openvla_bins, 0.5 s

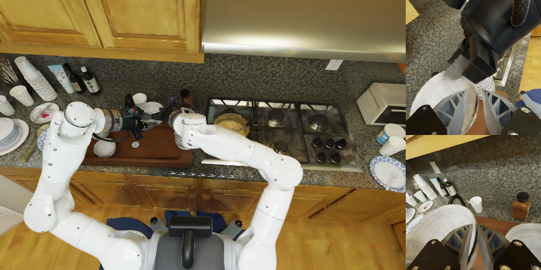R -168 -110 939, -48 -33 81, 88 -14 46, 4. L -191 -56 897, 62 -5 78, 37 90 -23, 21. Camera 1113, 2 -56 -83

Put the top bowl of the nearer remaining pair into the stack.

150 124 133 127 127 128 0 84 126 102 141 136 99 78
